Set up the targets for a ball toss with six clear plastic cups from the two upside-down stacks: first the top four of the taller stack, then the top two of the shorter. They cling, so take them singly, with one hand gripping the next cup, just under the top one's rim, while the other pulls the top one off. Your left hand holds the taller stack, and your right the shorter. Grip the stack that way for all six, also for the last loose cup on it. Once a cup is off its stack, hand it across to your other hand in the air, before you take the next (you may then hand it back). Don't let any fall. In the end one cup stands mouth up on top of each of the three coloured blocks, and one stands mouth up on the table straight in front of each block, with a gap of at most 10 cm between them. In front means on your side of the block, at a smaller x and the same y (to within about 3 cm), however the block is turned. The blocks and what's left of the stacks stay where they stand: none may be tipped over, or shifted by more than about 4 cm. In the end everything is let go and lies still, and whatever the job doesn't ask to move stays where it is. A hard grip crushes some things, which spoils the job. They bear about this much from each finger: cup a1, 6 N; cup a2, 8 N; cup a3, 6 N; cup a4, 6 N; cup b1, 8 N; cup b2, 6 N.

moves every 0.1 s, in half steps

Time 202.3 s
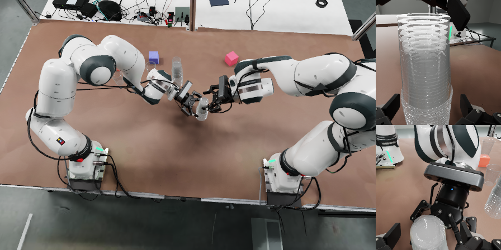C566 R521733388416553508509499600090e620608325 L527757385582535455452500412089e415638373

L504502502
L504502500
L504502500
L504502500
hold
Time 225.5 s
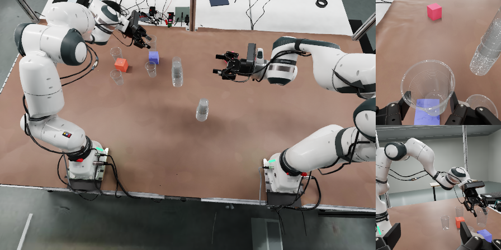C566 R531683411402505519520507598089e634606313 L447734488570571501500501400062e388629382

R502492494528494499500 L479524523499498510500
R502492494526494499500 L479524523499498510500
R504492496524496499500 L481522521498498508500e491516518
R504494496524496499500 L481522521496498508500e489516519
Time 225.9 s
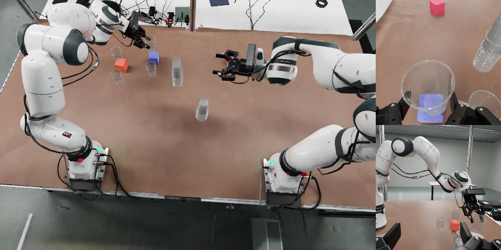C566 R531683411402505519519493598089e634606313 L445737489569573502501501400062e388631383

R504494496520496499500 L483518519498498508500
R502492496514496501500 L489512517498498506500
R502492496508496502500 L493508512
R502492496504496502500 L494506508
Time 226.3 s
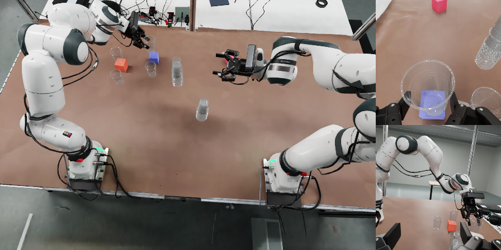C566 R531683411402505519518487597089e634606313 L444738491568573502503500400062e387632384

R502492496 L494504508
R502492496 L494504508
R502494496 L496504508
R502498496 L496504506
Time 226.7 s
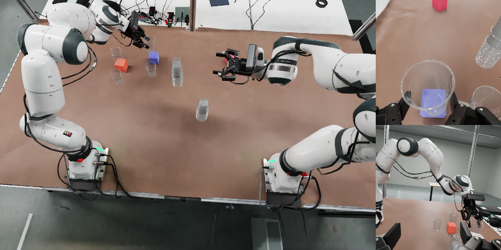C566 R531682411402504519518486597089e634606313 L443738491567574502503500400062e387632384

R502500496 L498504504
R502502496
hold
hold
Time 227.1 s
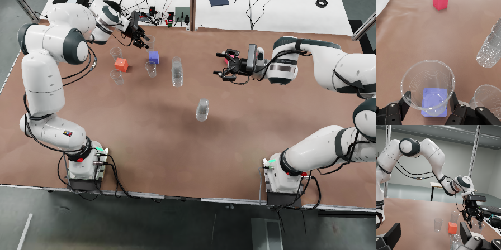C566 R531682411402504518517486598089e634606313 L443739492567574502502500400062e386633385

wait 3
L508510498504500496500
L516520499508500492500
L518528497509502490500
L518530497511502487500
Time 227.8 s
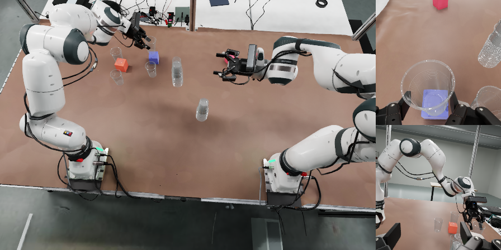C566 R531683411402504517517486598089e634606313 L445741492567574502502501400062e387634386

L512530497509500488500
L506526498507500490500
L504516496506500492500
L504512498506500492500
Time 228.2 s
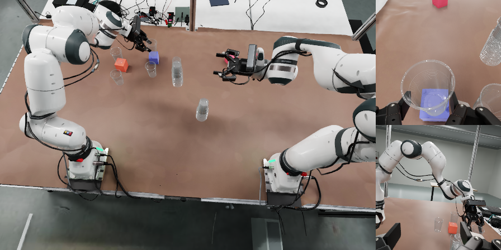C566 R531683411402504517517486598089e634606313 L445746492568573503502502400062e387636388

L504510498506500492500
L504510500506500492500
L504512500506500492500
L504514500506500492500
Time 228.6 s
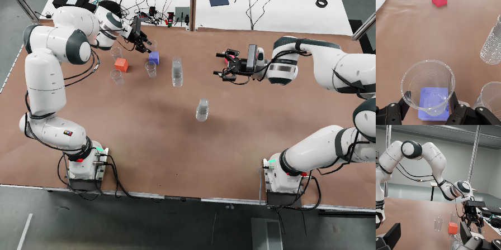C566 R531683410402504517517486598089e634606313 L445748491568573503502502400062e387636388

L506514502508500492500
L506510502508498492500
L506504502506498492500
L504500502506500494500
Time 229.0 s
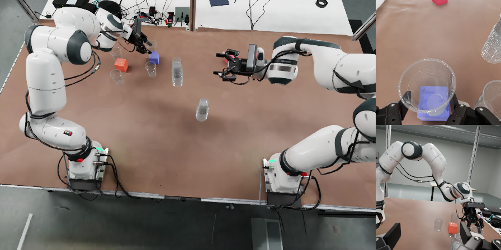C566 R531683410402504517517486598089e634606313 L445750491568573503502502400062e387637389

L504496500506500494500
L504496502506500494500
L504496502506500494500
L502498500506500494500
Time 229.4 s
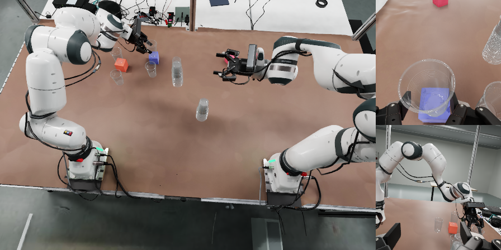C566 R531682410402504517517486598089e634606313 L446749492570572504502504400062e387637389

hold
L498502496
L498500496
hold
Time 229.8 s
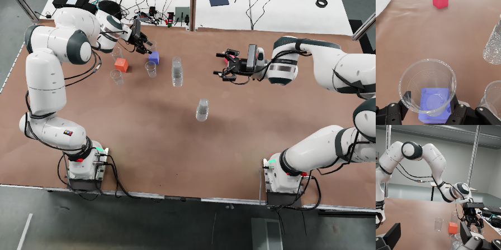C566 R531682410402504517517486598089e634606313 L446750492571571505502505400062e387637389

L500496498
L500496498
L500496498500500500528
L500496498500500500528
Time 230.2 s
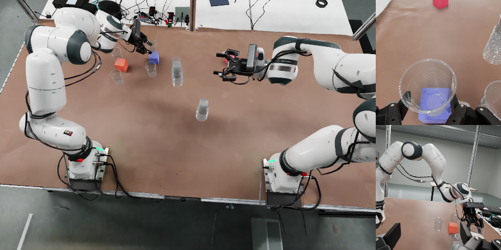C566 R531682411402504517517486598089e634606313 L446750492571571505502505400069e387637389

L500496498500500500527
L500496498500500500514
L500496498
L500496498
L500496498
L500496498
L500496498
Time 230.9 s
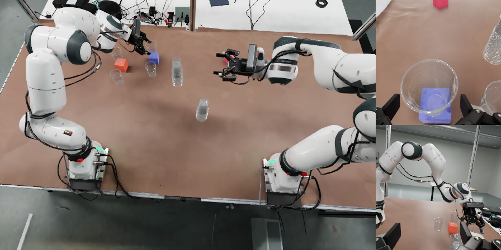C566 R531682411402504518517486598089e634606313 L446750492571571505502505400089e387637389

hold
hold
R487514517498498502500 L482482495
R476528533498494502500 L462464494
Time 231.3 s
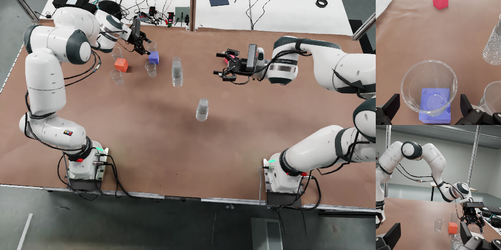C566 R531682410402504517517486598089e634606314 L445748492571570506502505400089e386636388

R461548552496492502500 L451446490
R450568573494490500500 L447436485
R440582583494488500500 L449434479
R438592587496486500500 L472434463496506498500
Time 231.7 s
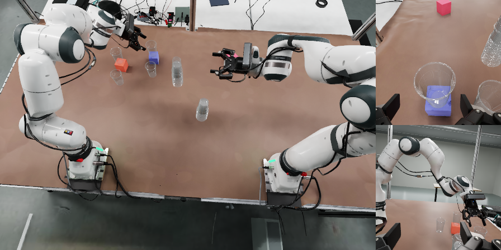C566 R527688416401503513513489599089e628607324 L439739492572569508505507400089e383631384

R438596587496486500500 L493432450494508498500
R442598585498486500500 L511432439494510498500
R455576566500490500500 L510452451494508500500
R459576560500490500500 L517452447492508500500
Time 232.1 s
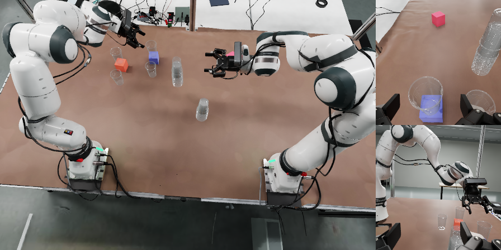C566 R520699425400503507507493600089e619612340 L441728486575566506502507400089e382625378

R461576556500490502500 L527452445492506500500
R459582556500490502500 L537446440492506498500
R464574550500492502500 L531454448492504500500
R464584550500490502500 L537452444490504499500
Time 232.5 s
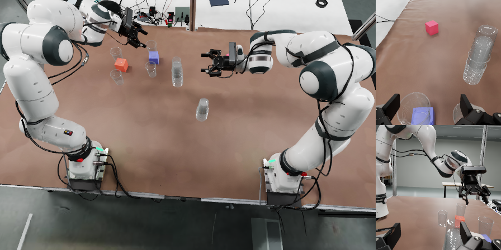C566 R517707431400503503503494600089e613618350 L446721480577564504499506400089e381620373

R462590548500490502500 L541454440490504497500
R462598550498488502500 L547452434490504495500
R466586544500490502500 L539460446492504496500
R466590544498490504500 L545464444492502494500
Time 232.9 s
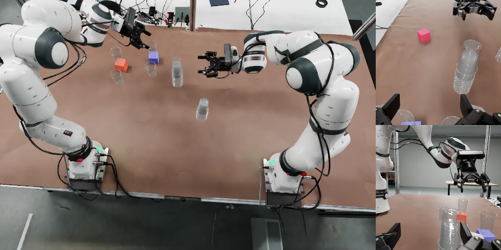C566 R513716436400503499499496600089e609626360 L453715471578562500496505400089e381617367

R466594542498490504500 L551470439492502492500
R466600542498488504500 L561472433490502491500
R470588536498490504500 L549478443492500492500
R468590536496490504500 L551486443492500494500
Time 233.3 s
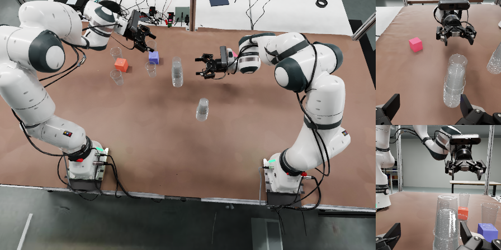C566 R510727440400502495495497600089e605635368 L461712462581559497494503400089e382614362

R468590536496490504500 L549492445494500494500
R468588534496490504500 L549498447494500494500
R470584532496490504500 L548500452496500494500
R475568525498492504500 L532500468
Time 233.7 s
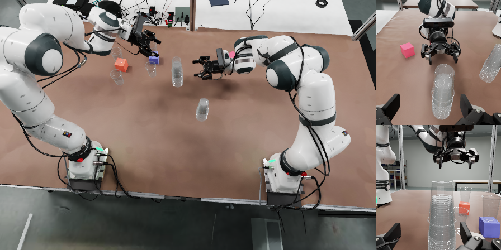C566 R508736444400502491491498600089e602645374 L468712453583556494493500400089e382613359

R479560521498492504500 L527500477
R481552517498494504500 L521498483500500498500
R483548515498494504500 L521498485
R483546513498496504500 L521498487502500496500
